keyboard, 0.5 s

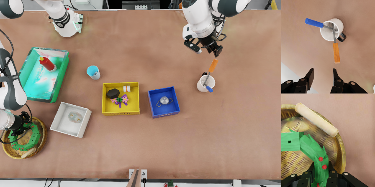R -659 973 141, -2 100 2, 23 -2 97, 29. L 360 749 474, 53 84 -12, -47 40 78, 41. Camera 1039, -1 95 32, 100 1 0

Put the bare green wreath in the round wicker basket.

R> f9 s1 z27
